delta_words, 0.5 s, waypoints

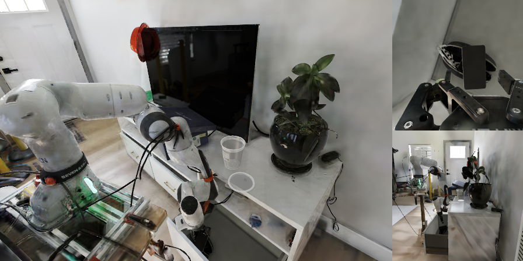R -68 976 589, 6 96 28, 88 8 -47, 79. Camera 1168, -4 52 85, 100 9 0

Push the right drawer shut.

R left 48 up 95 near 27 tipnear 9 cw 6 tipleft 4 close 1
